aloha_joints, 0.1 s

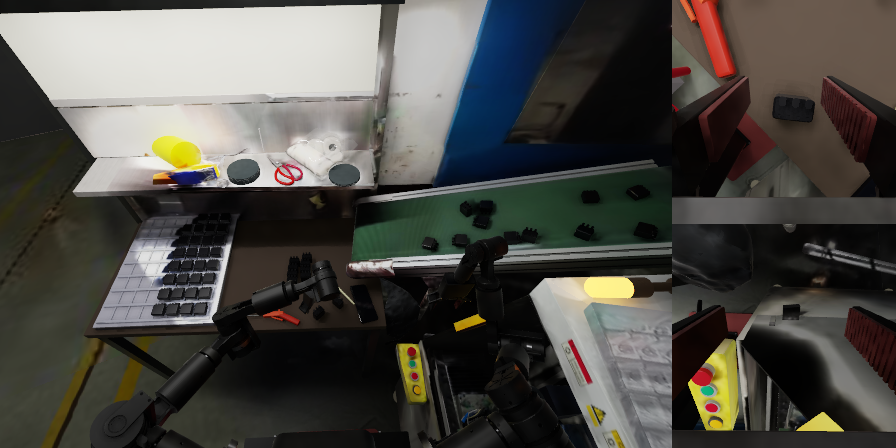R joints -70 61 125 -111 45 142 15, 438 -433 106, 0 0 -100, 2 -100 0, 86. L joints 8 99 -44 -57 -47 112 -122, 480 64 88, 15 15 -98, 74 -67 1, 57. Camera -59 -26 1216, 64 -1 -77, -3 -100 -1
[0.144, 1.736, -0.776, -0.992, -0.820, 1.947, -2.134, 0.67, -1.215, 1.066, 2.178, -1.945, 0.782, 2.486, 0.265, 1.00]

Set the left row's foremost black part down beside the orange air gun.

[0.192, 1.630, -0.817, -1.052, -0.819, 1.983, -2.194, 0.57, -1.215, 1.066, 2.178, -1.945, 0.782, 2.486, 0.265, 1.00]
